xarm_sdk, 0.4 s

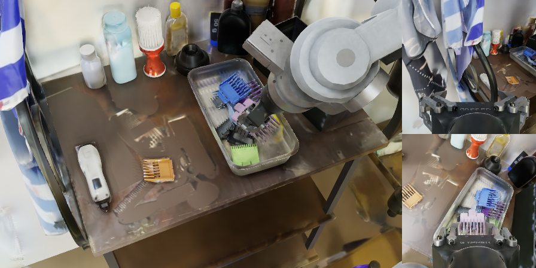R 456 18 100, 49 5 -87, 49 -85 22, 49. L 304 464 235, 77 -29 -56, -37 -93 -3, 102. Camera 23 252 703, 56 -19 -81, -32 -95 0
right.set_servo_cartesian([455.6, 18.4, 99.9, 165.9, -26.1, 36.2])
right.set_gripper_position(412)
left.set_servo_cartesian([303.9, 463.5, 235.1, -176.7, -55.9, -24.8])
left.set_gripper_position(850)

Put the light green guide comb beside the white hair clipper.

right.set_servo_cartesian([469.5, 43.1, 100.0, 168.0, -25.0, 36.2])
right.set_gripper_position(159)
